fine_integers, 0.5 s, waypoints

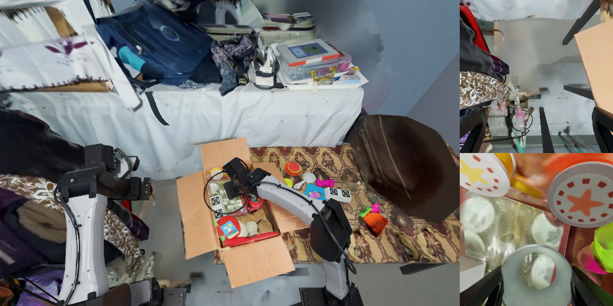R 385 26 123, 45 21 -87, 44 -90 1, 60. L 276 356 294, 45 0 -89, 0 -100 0, 98. Camera -67 44 882, 65 0 -76, -1 -100 0
38534,2556,12334,-28546,-6731,-7707,5964,27557,35636,29416,30532,8,7205,9820

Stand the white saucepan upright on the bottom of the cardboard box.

39623,2671,11164,-28388,-6928,-7784,5254,27552,35638,29421,30532,9,7208,9820
